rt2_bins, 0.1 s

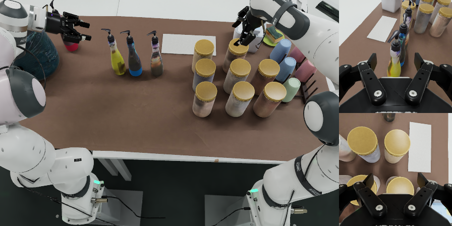R 581 -221 261, 11 42 -90, 99 4 13, 88. L 548 380 288, 22 -83 -51, -96 -28 5, 72. Camera -196 18 1077, 44 2 -90, 5 -100 0

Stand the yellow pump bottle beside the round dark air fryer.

0 128 128 128 128 128 128 0 126 127 128 128 128 128 46
